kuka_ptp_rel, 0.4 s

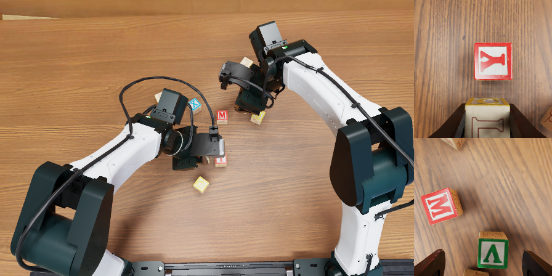R joints 19 124 99 -52 -17 -50, 430 -51 69, 12 35 -93, 94 -33 0, 57. L joints -21 102 56 -31 28 66, 284 54 38, 1 -52 -86, -100 0 -1, 28. Camera 68 36 788, 33 1 -94, -2 -100 -2

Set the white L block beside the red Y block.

R: PTP_REL {A1 0.07, A2 -0.04, A3 -0.05, A4 0.02, A5 0.06, A6 0.01}
R: GRIP(55.7)
L: PTP_REL {A1 0.64, A2 0.54, A3 -0.26, A4 0.58, A5 1.05, A6 0.75}
L: GRIP(18.1)
